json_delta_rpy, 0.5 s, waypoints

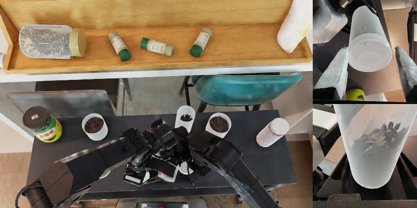R 187 77 -119, -41 89 -21, 91 42 2, 60. L 178 69 -7, -1 -1 -100, -95 31 1, 59. Camera 6 15 776, 45 1 -89, 2 -100 -1

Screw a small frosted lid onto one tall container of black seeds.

{"right": {"position": {"x": -0.3, "y": -0.3, "z": 0.2}, "rotation": {"roll": -0.1, "pitch": 0.1, "yaw": 0.2}, "grip": 0.73}, "left": {"position": {"x": 1.2, "y": 2.5, "z": 0.4}, "rotation": {"roll": 0.4, "pitch": -0.6, "yaw": 0.0}, "grip": 0.72}}
